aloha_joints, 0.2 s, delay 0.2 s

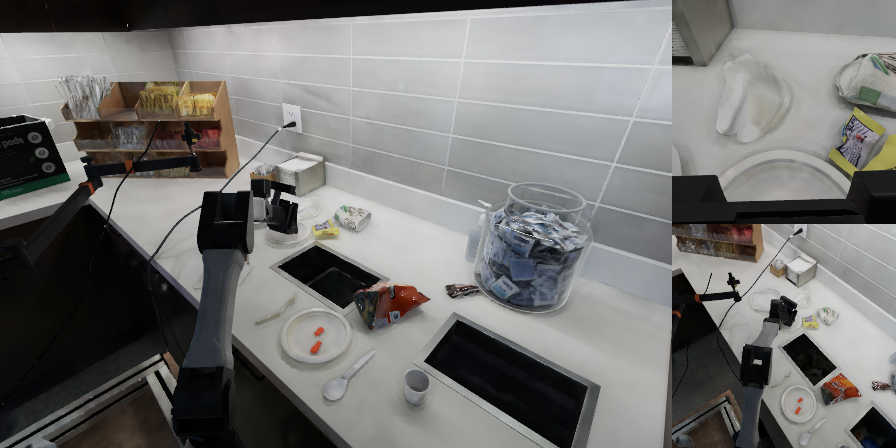R joints 48 148 120 -6 28 17, 491 440 13, 84 23 -50, 27 -96 0, 35. Camera -54 -352 575, 60 63 -49, 72 -69 -2
[0.832, 2.587, 2.091, -0.099, 0.481, 0.304, 0.47]

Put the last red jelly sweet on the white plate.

[0.832, 2.592, 2.095, -0.118, 0.482, 0.304, 0.38]
